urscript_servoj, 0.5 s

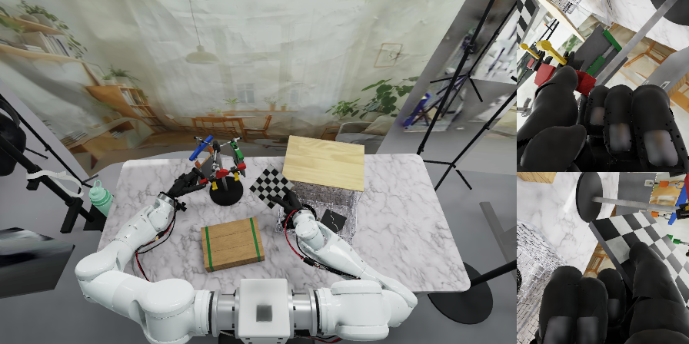R joints -79 -51 47 -114 30 30 -32, 473 -52 234, 52 85 11, -73 38 57, 5, tips 11 -133 188, 20 -139 178, 11 -119 114, 15 -111 103, 21 -115 96. L joints 41 -27 -8 -76 -20 -35 23, 537 239 257, 12 -97 -19, 99 12 4, 14, tips -22 143 198, -15 154 196, -11 118 119, -7 115 105, 2 117 92. Camera -119 -7 1290, 56 2 -83, -1 -100 -3
servoj([-1.3868, -0.8930, 0.8228, -1.9905, 0.5306, 0.5198, -0.5643]) # right
rq_move(240) # right
set_thumb([0.011, -0.133, 0.188]) # right
set_index([0.020, -0.139, 0.178]) # right
set_middle([0.011, -0.119, 0.114]) # right
set_ring([0.015, -0.111, 0.103]) # right
set_little([0.021, -0.115, 0.096]) # right
servoj([0.7157, -0.4651, -0.1356, -1.3344, -0.3521, -0.6040, 0.4041]) # left
rq_move(215) # left
set_thumb([-0.022, 0.143, 0.198]) # left
set_index([-0.015, 0.154, 0.196]) # left
set_middle([-0.011, 0.118, 0.119]) # left
set_ring([-0.007, 0.115, 0.105]) # left
set_little([0.002, 0.117, 0.092]) # left

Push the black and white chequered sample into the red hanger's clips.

servoj([-1.2262, -0.7993, 0.6506, -1.9305, 0.2710, 0.4352, -0.3823]) # right
rq_move(255) # right
set_thumb([0.010, -0.133, 0.188]) # right
set_index([0.020, -0.140, 0.179]) # right
rq_move(255) # left
set_index([-0.016, 0.154, 0.196]) # left
